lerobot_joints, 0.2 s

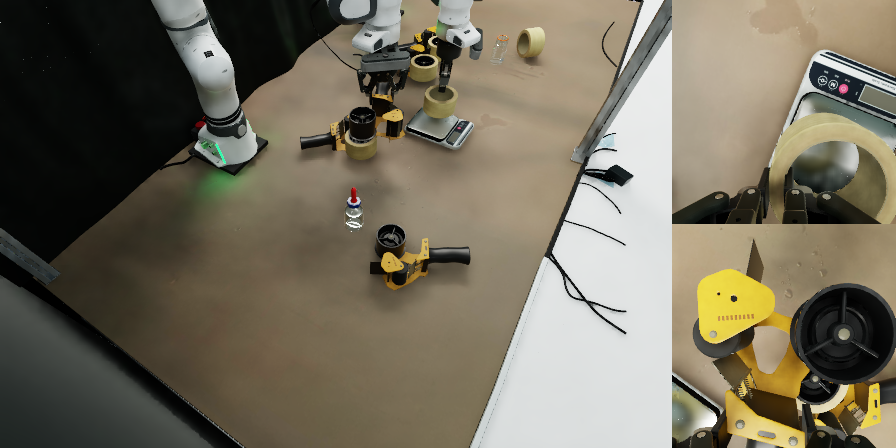R joints 62 -6 -30 -138 -9 132 93, 413 -281 196, 3 -6 -100, -82 -57 1, 59. L joints -42 49 -10 -69 9 117 -72, 509 -31 122, -1 0 -100, 34 -94 0, 15. Camera 851 -1134 867, -37 48 -80, 84 54 -6
{"right_j1.pos": 62.1, "right_j2.pos": -6.1, "right_j3.pos": -29.7, "right_j4.pos": -138.2, "right_j5.pos": -8.7, "right_j6.pos": 132.4, "right_j7.pos": 92.9, "right_grip.pos": 66, "left_j1.pos": -42.0, "left_j2.pos": 48.8, "left_j3.pos": -9.7, "left_j4.pos": -69.0, "left_j5.pos": 9.0, "left_j6.pos": 116.5, "left_j7.pos": -72.3, "left_grip.pos": 17}

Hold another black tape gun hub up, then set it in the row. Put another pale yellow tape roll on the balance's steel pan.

{"right_j1.pos": 65.6, "right_j2.pos": -7.8, "right_j3.pos": -27.3, "right_j4.pos": -141.2, "right_j5.pos": -9.8, "right_j6.pos": 135.1, "right_j7.pos": 81.9, "right_grip.pos": 21, "left_j1.pos": -43.6, "left_j2.pos": 52.3, "left_j3.pos": -9.5, "left_j4.pos": -66.4, "left_j5.pos": 9.6, "left_j6.pos": 117.4, "left_j7.pos": -73.9, "left_grip.pos": 1}
